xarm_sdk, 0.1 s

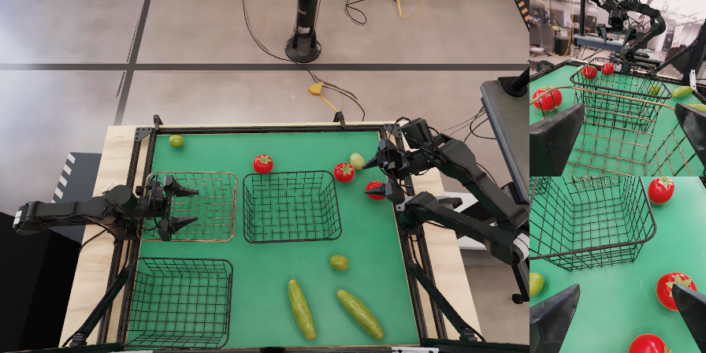R 79 -289 177, 0 70 -71, 99 -9 -9, 80. L 13 216 164, 5 -100 -7, -98 -6 17, 80. Camera -309 12 1033, 43 0 -90, -2 -100 -1
right.set_servo_cartesian([79.3, -289.0, 177.1, -172.7, -44.3, 79.8])
right.set_gripper_position(850)
left.set_servo_cartesian([13.0, 215.6, 164.1, 113.8, -79.6, -20.9])
left.set_gripper_position(850)

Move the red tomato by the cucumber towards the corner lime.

right.set_servo_cartesian([90.8, -313.2, 175.4, -171.0, -34.8, 77.8])
left.set_servo_cartesian([13.0, 215.6, 164.0, 114.0, -79.6, -21.0])
